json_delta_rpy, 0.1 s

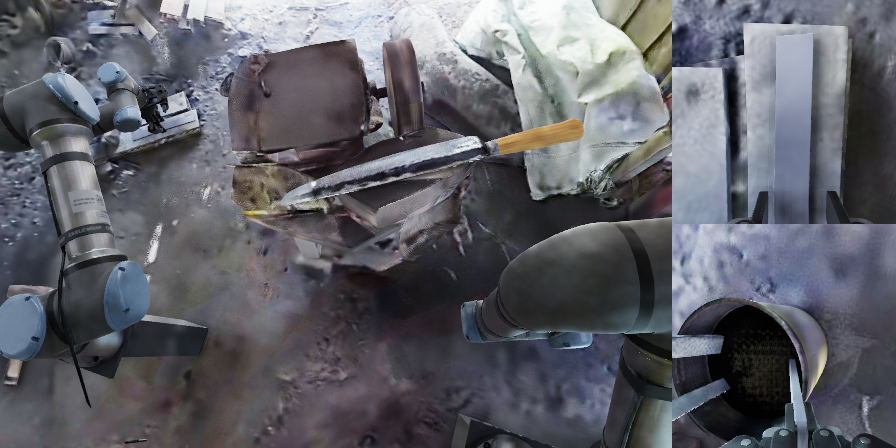R 416 -524 249, 5 -31 -95, -27 91 -31, 8. L 649 782 32, -2 1 -100, -84 -54 1, 42. Camera 162 -217 1431, 21 21 -96, 30 -95 -14

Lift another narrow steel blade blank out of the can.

{"right": {"position": {"x": 0.0, "y": 0.2, "z": 3.4}, "grip": 0.00}, "left": {"position": {"x": -0.1, "y": 0.0, "z": 6.0}}}
